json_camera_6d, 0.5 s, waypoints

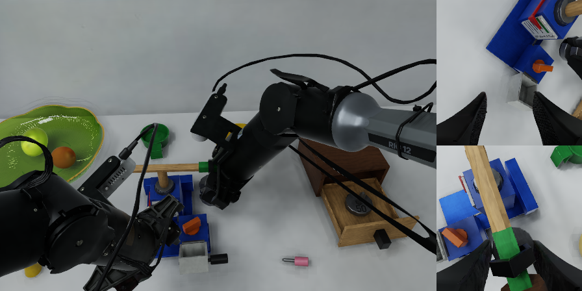R -7 62 592, -43 48 76, 33 -70 63, 44. L -82 143 488, 23 38 90, 66 -74 14, 49. Camera 540, -3 -69 -72
{"right": {"position": [-0.007, 0.062, 0.592], "rotation": [-0.837, -0.528, -0.142, 0.333, -0.698, 0.633], "gripper": 0.044}, "left": {"position": [-0.082, 0.143, 0.488], "rotation": [-0.716, -0.556, 0.422, 0.658, -0.739, 0.143], "gripper": 0.049}}

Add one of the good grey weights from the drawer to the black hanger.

{"right": {"position": [-0.006, 0.065, 0.593], "rotation": [-0.839, -0.527, -0.135, 0.334, -0.694, 0.637], "gripper": 0.039}, "left": {"position": [-0.082, 0.144, 0.487], "rotation": [-0.710, -0.557, 0.431, 0.661, -0.739, 0.135], "gripper": 0.050}}
